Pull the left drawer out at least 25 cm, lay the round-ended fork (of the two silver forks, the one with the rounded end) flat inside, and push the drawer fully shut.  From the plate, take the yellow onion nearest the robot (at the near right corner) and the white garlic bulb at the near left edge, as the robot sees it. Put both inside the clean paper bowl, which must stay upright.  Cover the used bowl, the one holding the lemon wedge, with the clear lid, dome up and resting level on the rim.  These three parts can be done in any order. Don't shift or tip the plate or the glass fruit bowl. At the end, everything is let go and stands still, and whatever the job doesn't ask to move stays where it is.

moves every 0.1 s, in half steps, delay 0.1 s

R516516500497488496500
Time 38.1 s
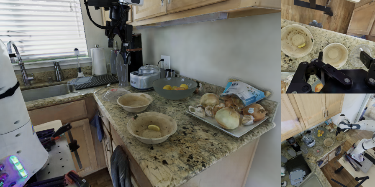C521 R472518410483598507433483572088e395426329

R534532497497478492500
R564560495492458485500
R590584495489442479500
R606600494487430478493
R613606496487424478493
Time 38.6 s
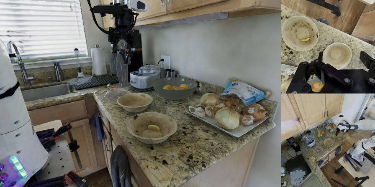C521 R482528409491600500416492554086e401426333

R615604495486422476493
R615600497486420476500
R613596500486420476495
R613596500486420476500
R619596499488418475495
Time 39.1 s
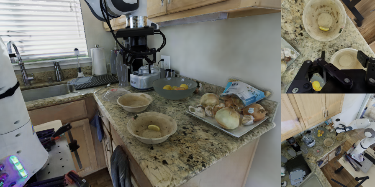C521 R503549408510599491401510504076e417427346

R625600498488418475500
R635602498489420477495
R646606501489422479500
R659600507490430485494
R672596515493436491500
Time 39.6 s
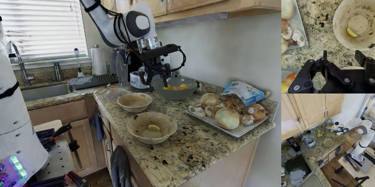C521 R522565407525597493410520461069e432433355

R683584524494448499494
R693576532494458503500
R687564545492468515500
R676558555487474524500
R648544557484482527500
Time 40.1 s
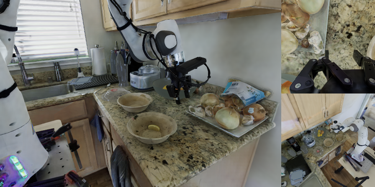C521 R551578408523597493423513438063e453448363

R626534558484488527500
R584524546491492520500
R554514535496496513500
R531508522501498508500
R518500514
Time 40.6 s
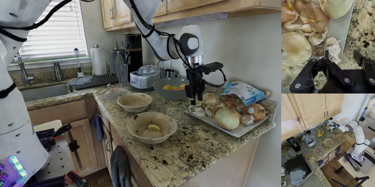C521 R566583414513598486425500433063e466464369

R510494511
R507492509
R505494505
R503498504
hold
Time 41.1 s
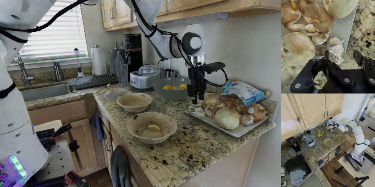C521 R567582415511599487426500433063e467466369

R498504500
hold
hold
hold
hold
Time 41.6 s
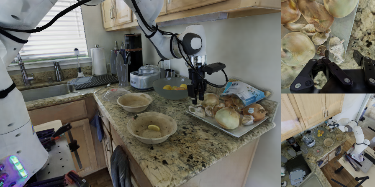C521 R567583415511599487426499433063e468467369

hold
R506520497500496498500
R509542495500490498500
R511558494500490498500
R513568494500490498500
R516564498499494496500
R516556500499496494500
R518536501499496494500
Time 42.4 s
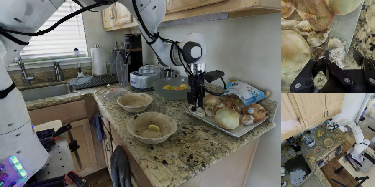C521 R566594415509599487428498430063e470471369

R518518501499496494500
R518506501499496494460
R516500500499498492460
R514500498499498494460
R512502498499498494460
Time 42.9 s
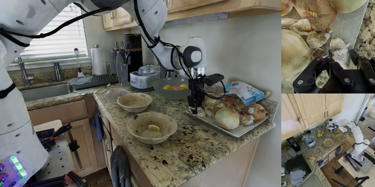C521 R567595415510599488429499430039e471473370

R507504495497498494461
R507504495497498496461
R505504495497500496461
R501502496
R501502496
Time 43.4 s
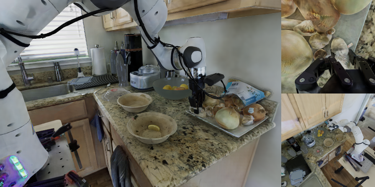C521 R568595415512599488430500429039e471473370

hold
hold
R496502501
R496502501
R496502501
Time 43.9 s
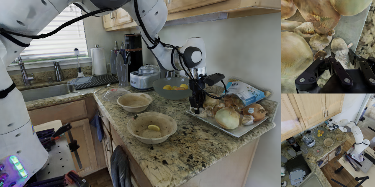C521 R569595415513598487429500429039e471473370

R496502501
R496502501
R496502501
R496502501
hold
R498470500511500492490
R498438500520500483490
R490398501530498471490
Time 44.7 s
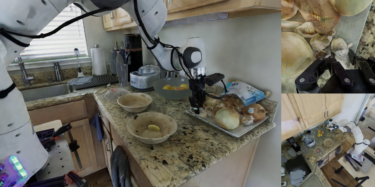C521 R570595416516598490429505429039e469470369

R475362496536496466490
R415366498527486476490
R355386501516476487490
R311418520506468497490
R291440535498462502490
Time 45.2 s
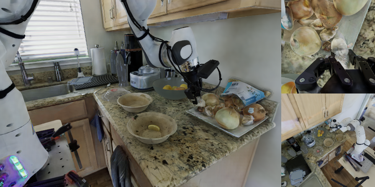C521 R559580419531595508437526427039e460454364

R298454554490458503490
R312460568486458502490
R328464582484458502490
R337468589484460500490
R345470589482462503490
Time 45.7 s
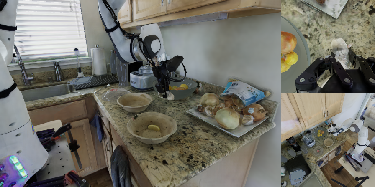C521 R520577437525596509461519410039e445443366

R351472589480464501490
R361486583482466501490
R370500580484470498490
R403536557491478495490
R435566538497488494490
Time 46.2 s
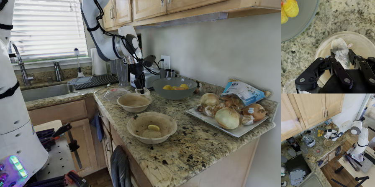C521 R495579452523597507479512403039e438442371

R471582520501494494490
R494588515505498493490
R510572513507500493490
R516556514509500493490
R521526517507500493490
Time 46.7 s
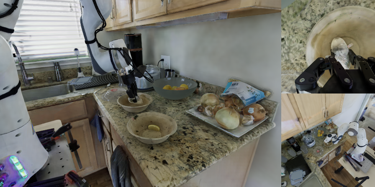C521 R488596452525597508482513403039e439447379

R521504521505500493490
R523492521
R521492521
R521492521
R521492521
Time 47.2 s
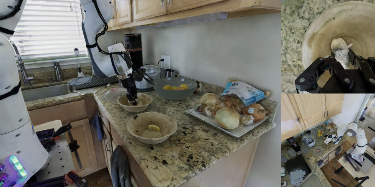C521 R488597453526596510482515403039e440449381

R519494517
R514496510
R507498505
hold
hold
